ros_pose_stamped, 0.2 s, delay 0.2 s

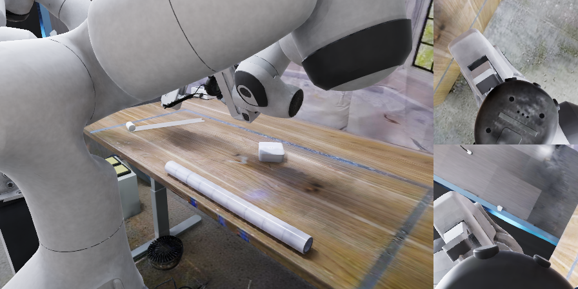R 519 17 225, 3 100 -1, 45 -2 -89, 66. L 505 108 227, 1 -100 0, 47 1 88, 78. Camera -106 -632 418, 64 66 -39, 72 -69 0
right_pose: {position: {x: 0.5192, y: 0.0174, z: 0.2253}, orientation: {x: -0.694, y: -0.156, z: -0.174, w: 0.681}}
right_gripper: {position: 0.0661}
left_pose: {position: {x: 0.5052, y: 0.1082, z: 0.2269}, orientation: {x: 0.685, y: 0.174, z: -0.168, w: 0.688}}
left_gripper: {position: 0.0777}

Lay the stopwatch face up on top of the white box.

right_pose: {position: {x: 0.5378, y: -0.0122, z: 0.2077}, orientation: {x: -0.776, y: -0.158, z: -0.138, w: 0.595}}
right_gripper: {position: 0.0594}
left_pose: {position: {x: 0.5057, y: 0.1704, z: 0.2283}, orientation: {x: 0.687, y: 0.170, z: -0.169, w: 0.686}}
left_gripper: {position: 0.0780}
